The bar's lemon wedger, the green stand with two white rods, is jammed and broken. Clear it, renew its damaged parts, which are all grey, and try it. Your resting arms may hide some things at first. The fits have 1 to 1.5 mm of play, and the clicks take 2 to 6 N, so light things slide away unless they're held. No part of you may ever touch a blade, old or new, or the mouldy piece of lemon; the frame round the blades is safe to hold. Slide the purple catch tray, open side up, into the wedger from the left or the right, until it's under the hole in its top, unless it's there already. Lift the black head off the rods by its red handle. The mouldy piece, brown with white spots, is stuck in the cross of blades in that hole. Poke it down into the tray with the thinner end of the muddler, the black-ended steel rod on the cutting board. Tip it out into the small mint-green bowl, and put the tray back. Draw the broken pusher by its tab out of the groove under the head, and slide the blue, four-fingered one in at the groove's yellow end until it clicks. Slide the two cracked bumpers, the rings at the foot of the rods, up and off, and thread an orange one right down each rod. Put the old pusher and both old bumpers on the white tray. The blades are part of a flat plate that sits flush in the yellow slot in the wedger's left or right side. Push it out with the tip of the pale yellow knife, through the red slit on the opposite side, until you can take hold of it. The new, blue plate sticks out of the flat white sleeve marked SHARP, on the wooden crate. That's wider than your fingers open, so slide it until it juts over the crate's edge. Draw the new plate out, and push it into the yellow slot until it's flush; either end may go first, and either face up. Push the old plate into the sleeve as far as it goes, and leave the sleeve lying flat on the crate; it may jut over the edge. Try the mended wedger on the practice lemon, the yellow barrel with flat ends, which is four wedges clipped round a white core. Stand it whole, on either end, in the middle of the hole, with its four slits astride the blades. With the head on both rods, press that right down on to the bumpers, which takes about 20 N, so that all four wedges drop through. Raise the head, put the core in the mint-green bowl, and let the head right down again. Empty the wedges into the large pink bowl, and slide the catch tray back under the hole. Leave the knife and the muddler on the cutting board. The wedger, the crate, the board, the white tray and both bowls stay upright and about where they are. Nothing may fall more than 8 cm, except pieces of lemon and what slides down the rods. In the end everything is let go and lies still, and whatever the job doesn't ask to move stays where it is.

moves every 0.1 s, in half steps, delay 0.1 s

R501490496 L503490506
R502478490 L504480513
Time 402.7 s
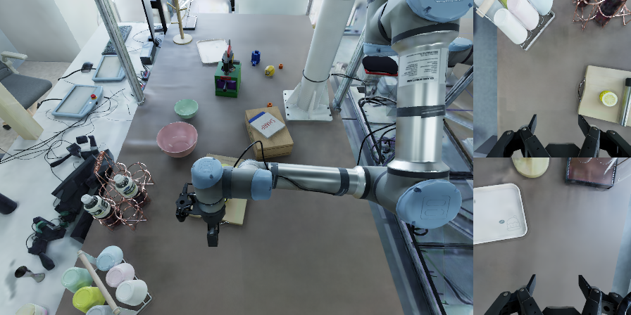C553 R490706750508599507491494599087 L482699321501599488500512599088

R506448475 L510448530
R510418462 L514420545
R515382441 L522386574
R518352424 L527362596
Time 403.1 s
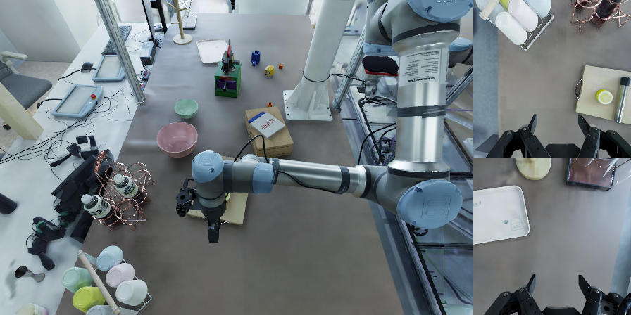C553 R491701747508599507491494599087 L483694324501599488500512599088

R521338398 L531354626
R524334379 L534356649503500500500
R528350355499502501500 L537376671
R531366335 L538394690504502501500
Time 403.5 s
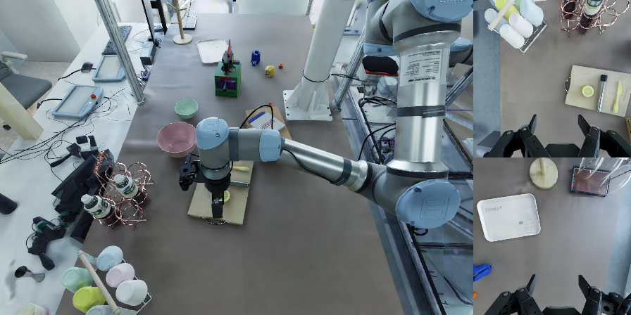C553 R493683736508599507491494599087 L487678338501599488500512599088

R531396315497504503500 L538422704506502500500
R530420299499506504500 L536440714507502501500
R530442291497506506500 L536456720507502501500
R529456287497506506500 L536464722507502501500
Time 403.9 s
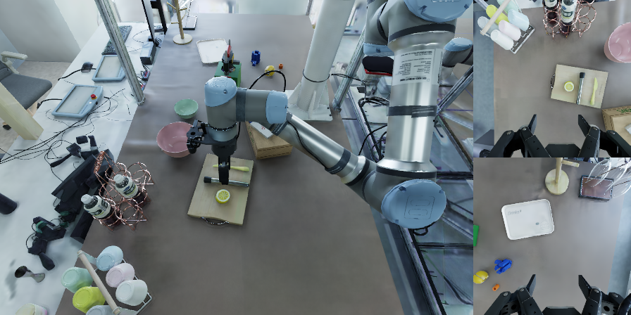C553 R496669715507600506493495600087 L491667361501600490500510600088

R529466284496506504500 L538470724507502501500
R529470281496506504500 L538472724506502500500
R530474280496506504500 L538474724506502500500
R529474278497506503500 L536474725506502500500
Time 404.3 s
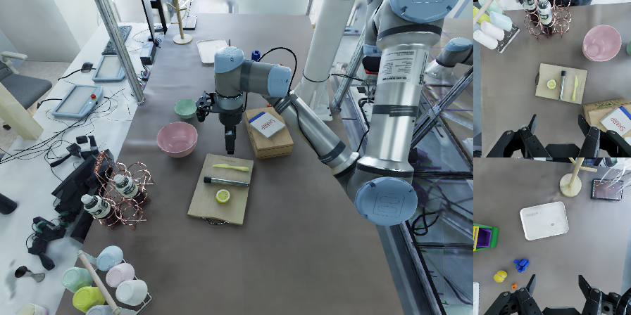C553 R500664689505600504495496600087 L495664388500600493501507600088

R529476278497506503500 L538474724506502500500
R530476280497506503500 L536474725507502501500
R530476280496506504500 L538474724507502501500
R530476280497506506500 L538474724508502500500
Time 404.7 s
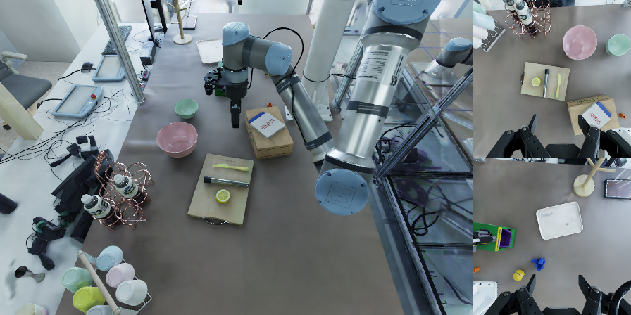C553 R503662663504600503498497600087 L499661415500600495502505600088

R530476280497506506500 L536474717508502500500
R530474280497506506500 L535476710506502500500
R529476290496504504500 L531478683506502500500
R527476297496504504500 L527480661
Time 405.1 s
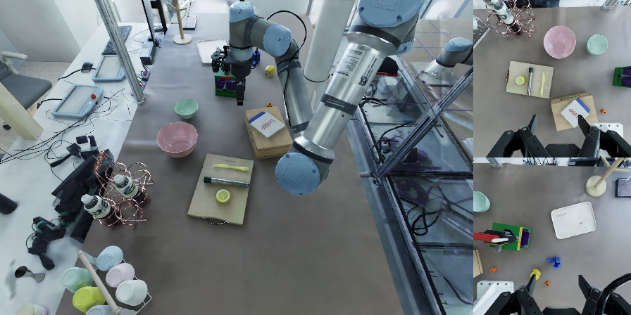C553 R506659636502600502500498600087 L502658441500600498502502600088

R524480322497504503500 L522486622
R521482345 L516488591
R518486381 L511492559
R514490411499502501500 L507496535
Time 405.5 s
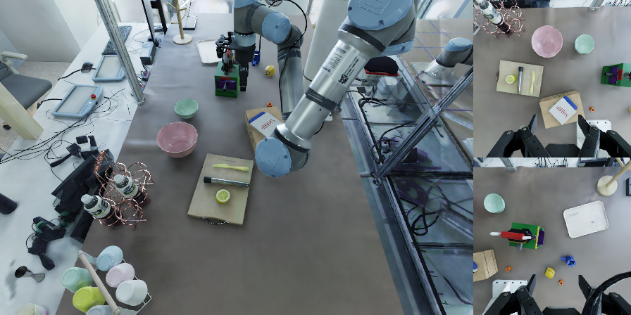C553 R509656614501600501502499600087 L505656457500600499503501600088

R509494444 L504498518
R505496468 L501500510
R502498482 L501500504
R500498492
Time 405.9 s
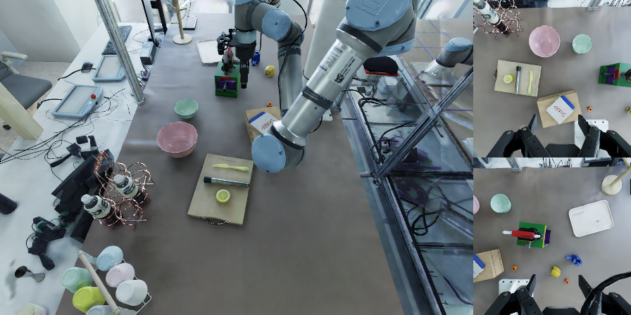C553 R510655606500600500502500600087 L506655460500600499503501600088

R500500494
R500500497
hold
hold
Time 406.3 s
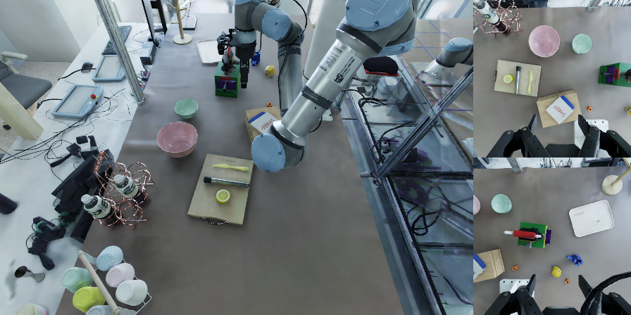C553 R510655605500600500502500600087 L506655460500600499503501600088

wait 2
R497506497499506501460 L494502508501504501467
R496512493497510506460 L489504517500508500467
R489526480489522511460 L474510542500520500467
R486540469483534517490 L461516563500530500490
